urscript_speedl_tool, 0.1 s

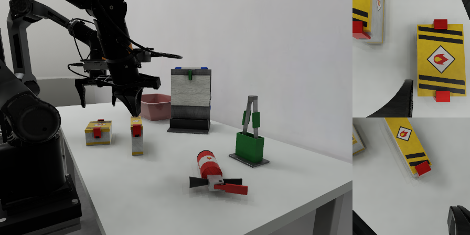R -94 102 531, 14 91 40, 95 0 -32, 0. L -258 125 770, 9 90 -43, -98 1 -20, 90. Camera 243, 0 22 97, 100 0 0

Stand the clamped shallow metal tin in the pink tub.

speedl(in_tool([0.000, 0.000, 0.000, 0.00, 0.00, 0.00]), a=5) # right
rq_move(254) # right
speedl(in_tool([-0.009, 0.000, 0.135, 0.00, 0.00, 0.00]), a=5) # left
rq_move(26) # left
